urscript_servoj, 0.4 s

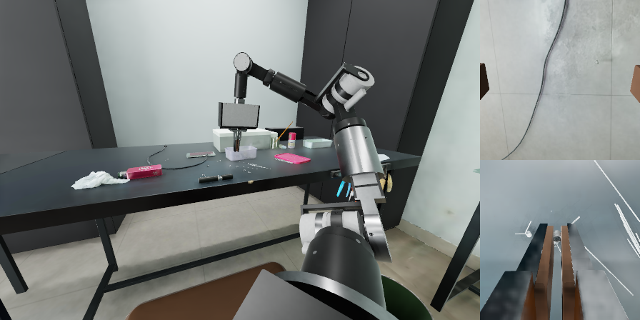R joints 67 54 -39 -67 132 112 60, 454 -541 70, 8 0 -100, -61 -79 -5, 4. L joints -44 39 4 -116 -113 100 -24, 492 471 -85, 28 4 -96, -64 -74 -21, 74. Torso joints 135. Base. Head -56 17. Camera 96 -35 208, 54 -79 -29, -83 -56 0
servoj([1.1664, 0.9492, -0.6864, -1.1746, 2.3103, 1.9470, 1.0490]) # right
rq_move(242) # right
servoj([-0.7739, 0.6884, 0.0633, -2.0205, -1.9753, 1.7507, -0.4191]) # left
rq_move(0) # left
set_torso([0.135])
set_base([0.000, 0.000, 0.0000])
set_head([-0.9793, 0.2997])

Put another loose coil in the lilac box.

servoj([1.1453, 0.9085, -0.7782, -1.0364, 2.1844, 1.8868, 1.0412]) # right
rq_move(252) # right
set_base([0.000, 0.000, -0.0006])
set_head([-0.9774, 0.2997])
